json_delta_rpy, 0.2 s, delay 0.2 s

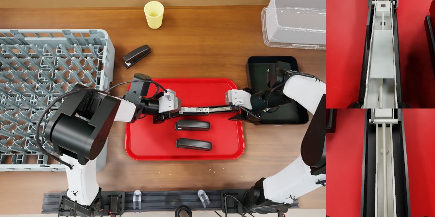R 292 -212 38, -1 58 -81, 100 -3 -3, 58. L 300 -31 16, -1 -89 -46, -100 1 1, 29. Camera 64 30 785, 31 0 -95, -2 -100 0

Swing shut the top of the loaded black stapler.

{"right": {"position": {"x": -0.5, "y": 0.2, "z": -0.3}}, "left": {"grip": 0.00}}
